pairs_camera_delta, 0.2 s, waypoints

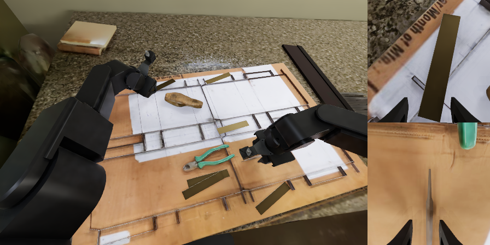R 240 108 503, -8 53 85, -28 -83 49, 26. L -129 -134 606, 27 2 96, 83 50 -24, 42. Camera 506, 8 -51 -86

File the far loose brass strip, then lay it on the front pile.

R: position x=-3 y=+2 z=+6 rotation rx=+1.0 ry=-0.7 rz=+0.1 grip=-1 | L: position x=+2 y=+4 z=+5 rotation rx=-0.2 ry=+0.0 rz=+0.3 grip=+1
